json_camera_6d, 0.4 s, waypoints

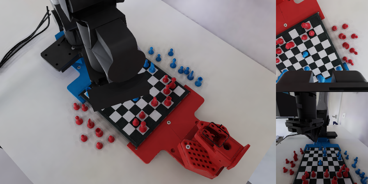R -66 -45 543, 5 53 85, -94 31 -14, 5. Camera 560, 0 -45 -89
{"arm": {"position": [-0.066, -0.045, 0.543], "rotation": [0.332, 0.791, -0.514, -0.942, 0.307, -0.136], "gripper": 0.005}}

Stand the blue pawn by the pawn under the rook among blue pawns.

{"arm": {"position": [0.055, -0.143, 0.589], "rotation": [0.646, 0.662, -0.381, -0.762, 0.592, -0.264], "gripper": 0.000}}
